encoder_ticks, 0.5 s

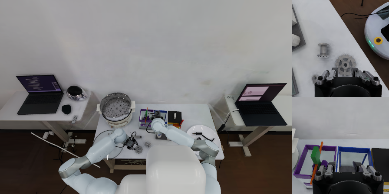R joints -5 67 -36 96 104 -25 80, 627 -42 244, 71 -3 -70, -3 -100 1, 46. L joints 24 -38 29 -100 17 7 66, 415 132 74, 8 -35 -93, -83 49 -26, 35. Camera -68 36 1339, 64 1 -77, 1 -100 -1
1989,2810,1636,3139,3230,1765,2961,46,2321,1614,2381,905,2244,2130,2800,35

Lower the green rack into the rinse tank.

2040,2995,1572,2941,3219,1842,2965,46,2314,1616,2390,905,2238,2131,2794,36
